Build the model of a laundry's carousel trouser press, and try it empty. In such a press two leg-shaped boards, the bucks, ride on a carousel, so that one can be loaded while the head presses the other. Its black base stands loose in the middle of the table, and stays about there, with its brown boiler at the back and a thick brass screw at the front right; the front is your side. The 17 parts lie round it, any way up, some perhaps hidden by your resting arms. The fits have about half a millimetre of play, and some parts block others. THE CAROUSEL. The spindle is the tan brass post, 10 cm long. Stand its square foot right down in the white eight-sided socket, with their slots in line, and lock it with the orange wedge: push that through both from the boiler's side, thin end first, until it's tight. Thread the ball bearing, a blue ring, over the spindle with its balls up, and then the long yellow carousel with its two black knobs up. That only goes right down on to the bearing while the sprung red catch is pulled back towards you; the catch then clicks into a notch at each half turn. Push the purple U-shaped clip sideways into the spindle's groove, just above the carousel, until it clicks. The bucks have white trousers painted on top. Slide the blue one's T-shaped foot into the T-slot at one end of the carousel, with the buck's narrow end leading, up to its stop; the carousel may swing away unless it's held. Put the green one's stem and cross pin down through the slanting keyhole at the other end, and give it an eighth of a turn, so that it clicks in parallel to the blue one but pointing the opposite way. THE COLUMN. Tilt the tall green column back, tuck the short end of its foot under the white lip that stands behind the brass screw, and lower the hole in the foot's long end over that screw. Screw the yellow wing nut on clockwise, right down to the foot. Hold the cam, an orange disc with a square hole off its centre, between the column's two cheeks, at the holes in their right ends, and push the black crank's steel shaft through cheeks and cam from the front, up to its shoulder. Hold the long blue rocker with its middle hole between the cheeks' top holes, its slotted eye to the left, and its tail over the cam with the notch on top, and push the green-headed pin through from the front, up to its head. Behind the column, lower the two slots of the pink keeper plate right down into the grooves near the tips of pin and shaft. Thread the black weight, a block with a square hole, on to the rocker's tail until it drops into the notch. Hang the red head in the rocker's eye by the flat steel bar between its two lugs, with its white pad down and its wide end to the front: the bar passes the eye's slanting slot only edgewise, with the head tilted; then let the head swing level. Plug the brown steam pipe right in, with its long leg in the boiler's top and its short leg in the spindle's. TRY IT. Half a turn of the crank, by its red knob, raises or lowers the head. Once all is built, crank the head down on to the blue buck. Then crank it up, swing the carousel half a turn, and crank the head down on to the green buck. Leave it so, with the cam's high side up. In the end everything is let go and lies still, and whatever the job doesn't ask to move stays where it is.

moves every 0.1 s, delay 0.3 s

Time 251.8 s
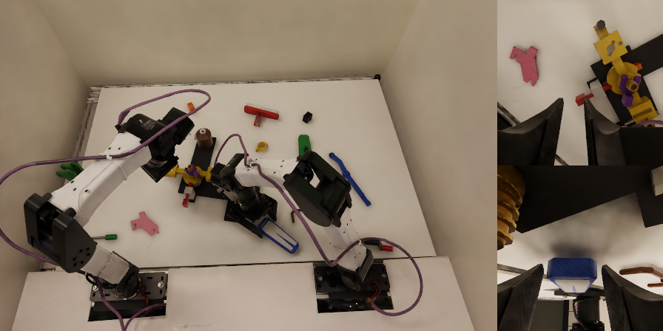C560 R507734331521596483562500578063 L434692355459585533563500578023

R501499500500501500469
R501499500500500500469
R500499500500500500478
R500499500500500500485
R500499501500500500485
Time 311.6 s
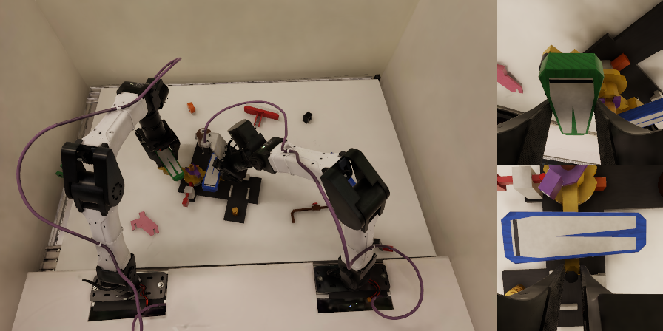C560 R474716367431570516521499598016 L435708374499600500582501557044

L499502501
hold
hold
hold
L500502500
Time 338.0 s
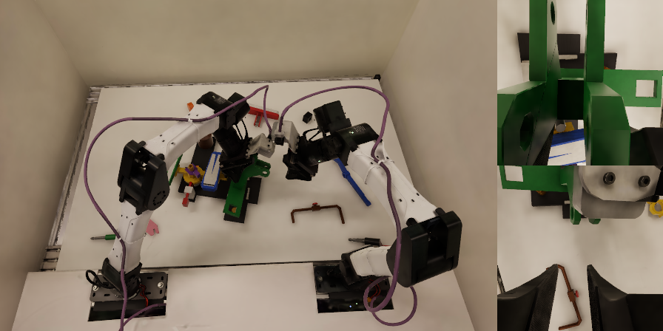C560 R520689355430570515520499598031 L489709360543584467486470406034

hold
hold
R495494504501503508519 L503493500497497495490
R490488508501505515519 L506486500494495489490
R485474513502507529514 L506472503492491483490
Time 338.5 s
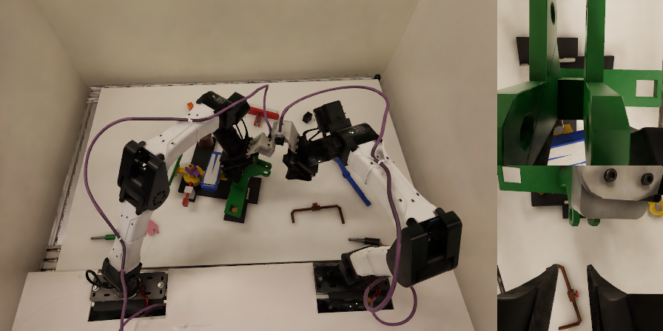C560 R520689355430570515520499598031 L489709359544583466485469406034

R480465514501507540500 L504461507492488479490
R484462511500504545500 L496456511495486481490
R488459509501500546500 L492454511498487484490
R495461505500495543500 L493461507501491488490
R501465500500490539500 L496470503501494492490
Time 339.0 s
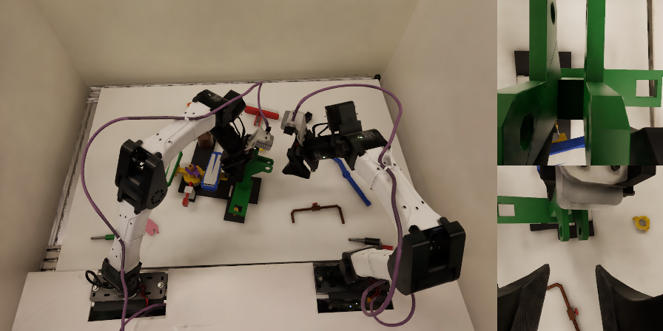C560 R518682360416548526531504595050 L491703360558573463487463408034

R503476497498486532500 L497482501500495495490
R505488496495484525500 L497490502499496497490
R501504501491485516500 L496493503499496498490
R497515505488487510500 L497492504500497497490
R492514501491490505500 L497492504501497497490
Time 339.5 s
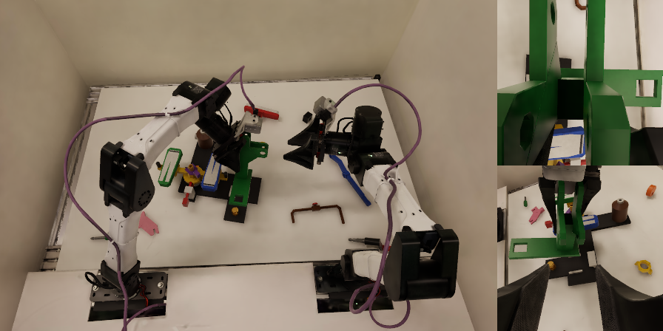C560 R519672364403506523524519595050 L490695360566568468490465407034

R489511497494492503500 L497492504501497497490
R491506493497495502500 L497492504501497498490
R493506493498496501500 L498492503
R496509494497498500500 L500495501
R497511495496498500500
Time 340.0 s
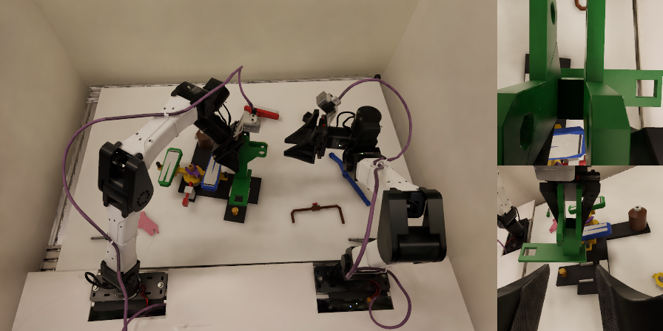C560 R518674367401500512512529595050 L489694361568567469492465407034

R497511495496499500500
R497511496496499500500
R498511496496499500500
R499509497496500500500
R500505499
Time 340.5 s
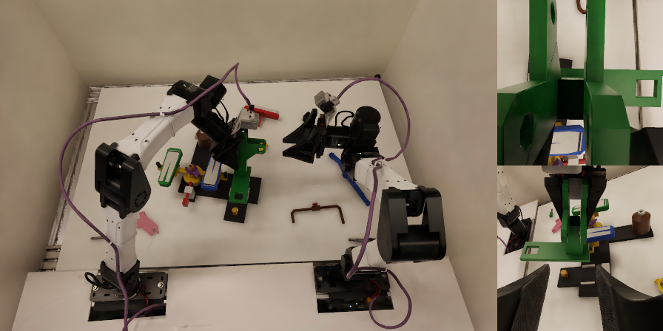C560 R517674366401499511510529595050 L489692361569566470492466406034

hold
hold
hold
R496499502
R492499504500501500500
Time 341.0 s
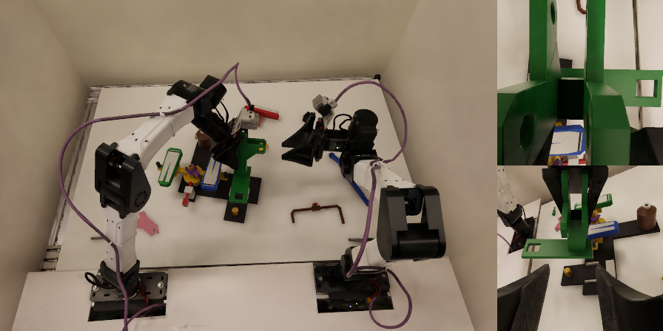C560 R517676365401500510509532594050 L489692361569566470492466406034

R485500507500503500500
R481499511501505500500
R477498513501505500500
R474497513501505500500
R473495513502504500500
R474492513503504501500
R482489514504504501500
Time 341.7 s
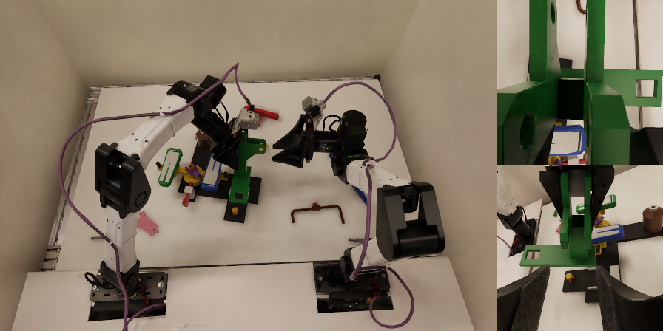C560 R509678365400501509509535593050 L489692361569566470492466406034

R485487514505504501500
R487486513505503501500
R486485512505502501500
R489487511505502501500
R491488510504502501500
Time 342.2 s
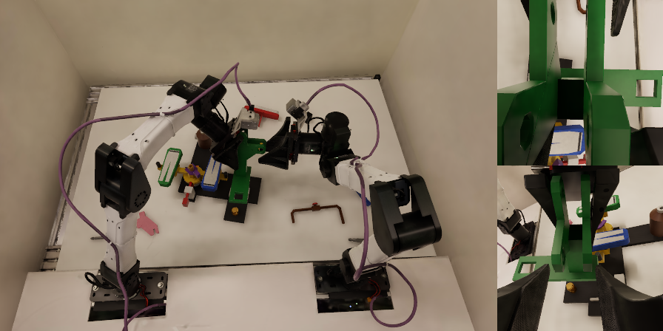C560 R501680365400501509509536593050 L489692361569566470492466406034

R492488510504502501500
R490487509505501501500
R492486509505501501500
R493487509505501501500
R494487509505501501500
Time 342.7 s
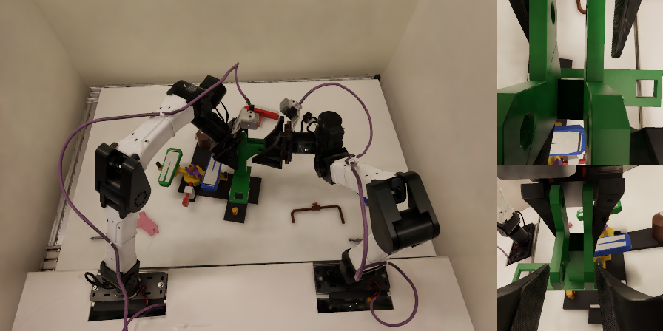C560 R497680365400502508508536593050 L489692361569566470492466406034

R495488509504501501500
R496488509504502501500
R497488509504502501500
R498487509504502501500
R498487509504502501500
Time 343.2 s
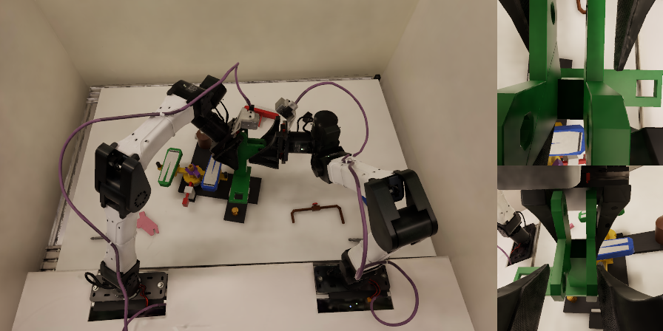C560 R495680365400501507507536593050 L489692361569566470492466406034

R498487509504502501500
R499489508504501501500
R499495504
hold
hold
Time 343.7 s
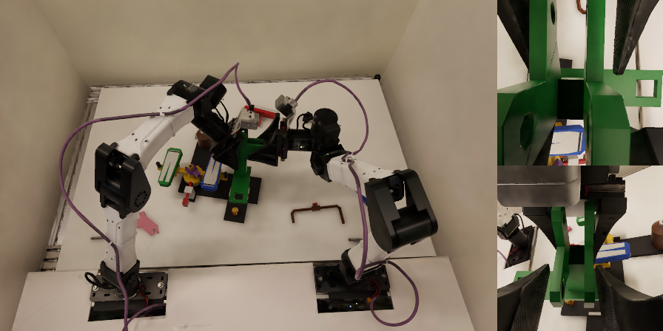C560 R495677367400500508508533594050 L489692361569566470492466406034

hold
hold
R500501500500500500471
R500500500500500500471
R500500500500500500479
R500500499500500500487
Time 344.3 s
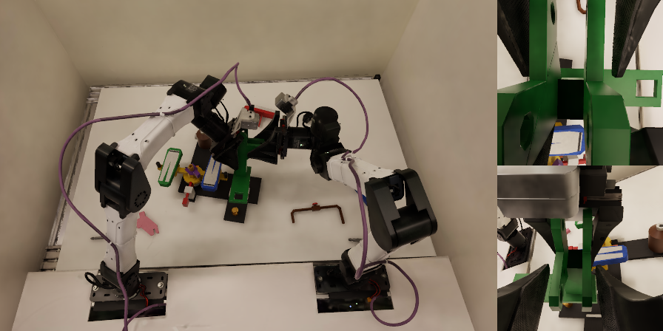C560 R495677367400500509508533594042 L489692361569566470492466406034

R500500499500500500487
R500500499500500500487
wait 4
L500501500500500500516
L500501500500500500516
L500501500500500500514
hold
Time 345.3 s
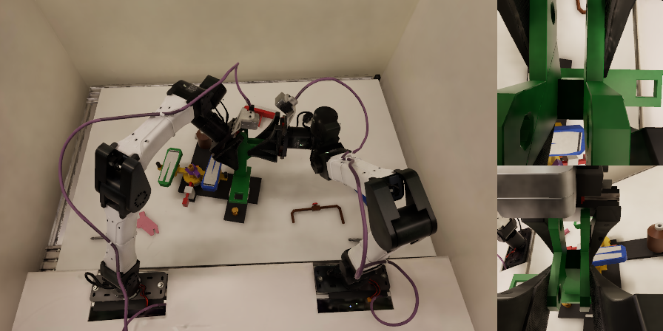C560 R495677368400500509509533594034 L489692361569566470492465406035

hold
R501498500
hold
L496497502
L492493503
L486486506
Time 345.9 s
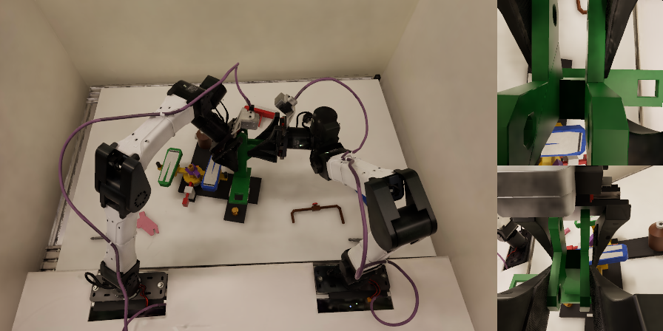C560 R495677367400501509509534594034 L489693361569566470492465406049

L479479509
L477477512
L478483510
L483493504496501502500
L487498501496501502500
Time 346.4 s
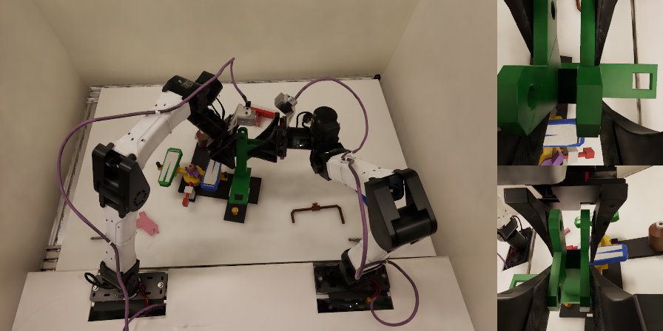C560 R495677367400501509509534594034 L485686364570566473492469405049

L491500499496501501500
L493500500497501501500
L495500502
L496500503
L496502503
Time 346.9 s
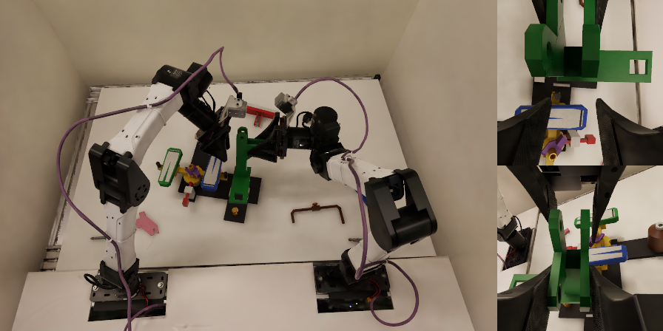C560 R494677367400500509509533594034 L481684364569566471492467406049

L496502503
L497502503
L499500502
hold
L501498499
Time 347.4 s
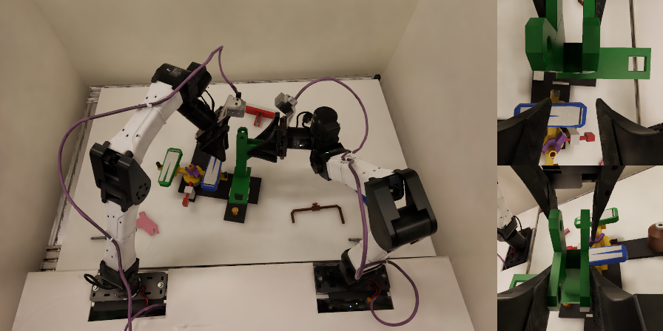C560 R495677367400500509509533594034 L480684365568566470492466406049

hold
hold
hold
hold
R501498489502496500490
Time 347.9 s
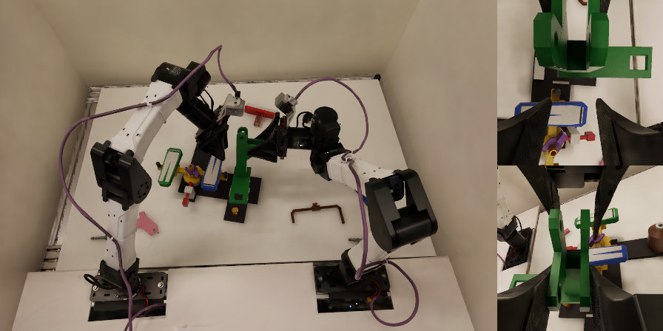C560 R495677367400500509509533594034 L480684365569566470492466406049

R501496479505493501490
R503493465508489501490
R504491456511486502490
R504490455511485502490
R504493452511485502490
R505496452510485501490
R506499451510486501490
R507501451510485501490
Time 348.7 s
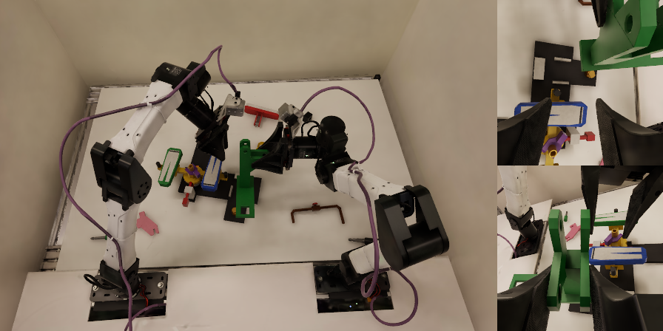C560 R497673353400497497496522597034 L480684365569566470492465407049

R508504451510486501490
R509507453509486500490
R509507457510492502490
R508507462510498504490
R499511490502505503490
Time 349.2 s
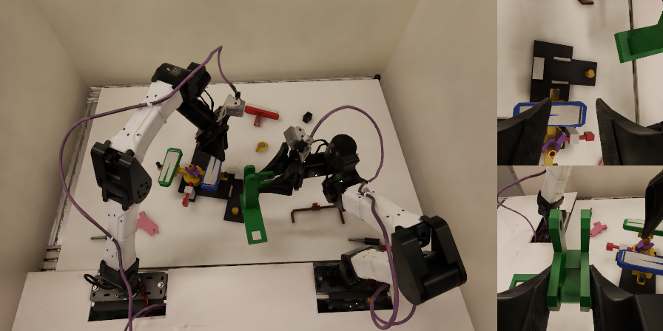C560 R501672334402497480480507598034 L480685365569566469492465407049

R490510519495510501490
R484509543489514500490
R482512555486517499490
R483507557488518500490
R484499558492519501490
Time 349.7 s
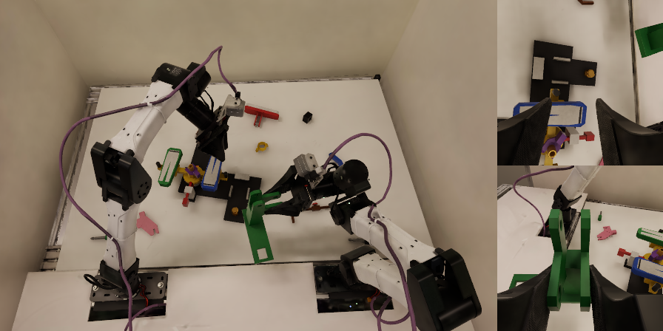C560 R502675327402495480480499598034 L480685365569566469492465407049

R488493545496514502490
R489499545494514501490
R489505546493513500490
R488508551491514500490
R488511552492514500490
